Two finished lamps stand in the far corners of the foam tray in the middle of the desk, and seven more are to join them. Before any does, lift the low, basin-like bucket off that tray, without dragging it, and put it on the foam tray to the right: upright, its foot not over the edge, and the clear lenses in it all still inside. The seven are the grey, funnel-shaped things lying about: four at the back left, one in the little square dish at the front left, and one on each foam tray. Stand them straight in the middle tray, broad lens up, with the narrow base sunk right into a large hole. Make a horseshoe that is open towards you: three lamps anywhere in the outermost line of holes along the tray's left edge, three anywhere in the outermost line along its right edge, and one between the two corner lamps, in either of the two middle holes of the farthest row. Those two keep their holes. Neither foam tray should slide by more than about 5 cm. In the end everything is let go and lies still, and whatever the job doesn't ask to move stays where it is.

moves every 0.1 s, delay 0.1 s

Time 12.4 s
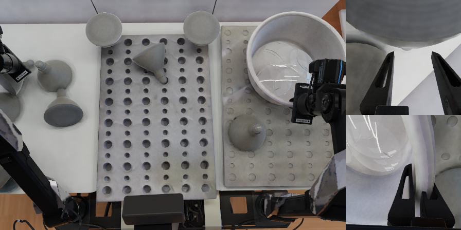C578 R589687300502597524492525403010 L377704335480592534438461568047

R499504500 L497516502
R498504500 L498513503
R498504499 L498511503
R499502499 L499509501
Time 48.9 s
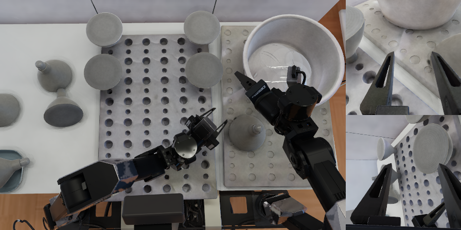C578 R545661310452546575552583483056 L538688290572523565567501426046

L513485477500519500500
L516487480500516500500
L516487485501511500500
L515490487501509500500
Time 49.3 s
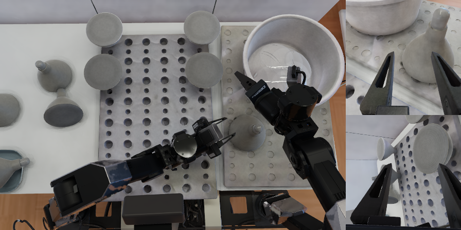C578 R545661310452546575552583483056 L544683282585524546548501412046

L511493489500507500500
L510496491500505501500
L511498492500503501500
L511497492500503501500
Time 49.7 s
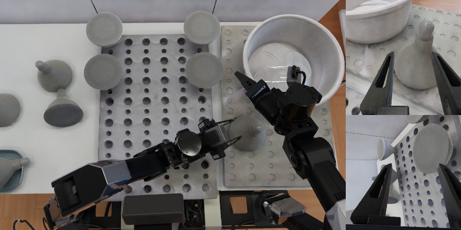C578 R545661310452546575552583483056 L547680280588524540541501409046

L510498492
L509497493500503501500
L509498493
L509498493
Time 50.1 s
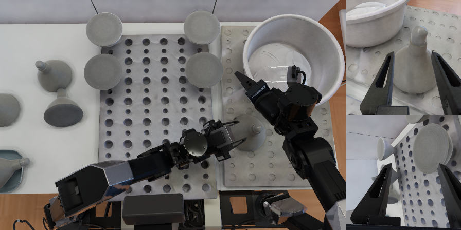C578 R545661310452546575552583483056 L550679279589525538539501408046

L507499494501502501500
L504500495
L502500496
L502501496
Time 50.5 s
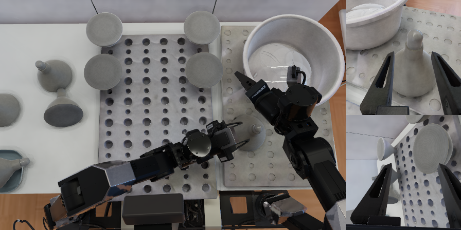C578 R545661310452546575552583483056 L552678278589525537538502407046

L502501497
L502501496
L501500497
hold
hold
